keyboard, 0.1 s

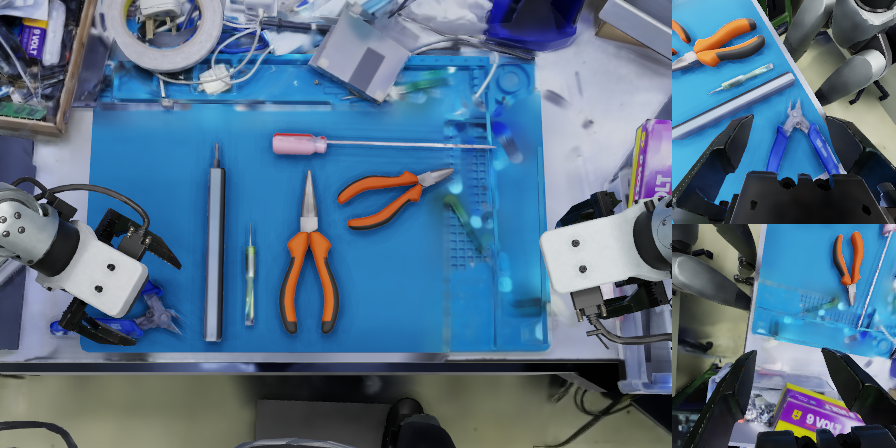R 230 734 105, -33 94 -7, -20 1 98, 67. L -161 805 81, 58 74 -33, -49 0 -87, 77. Camera 847, 2 98 19, 100 -2 0

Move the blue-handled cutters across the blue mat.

L> a3 f1 q1
